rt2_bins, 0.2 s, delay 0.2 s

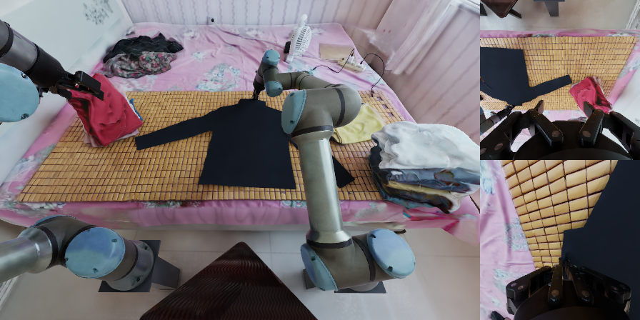R 883 -74 34, 32 20 -92, -94 19 -29, 9. L 367 442 415, 47 -1 -88, 1 100 0, 88. Camera -112 1 759, 59 1 -81, 0 -100 0

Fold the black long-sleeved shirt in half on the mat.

0 117 130 166 124 108 128 255 128 128 128 128 128 128 0
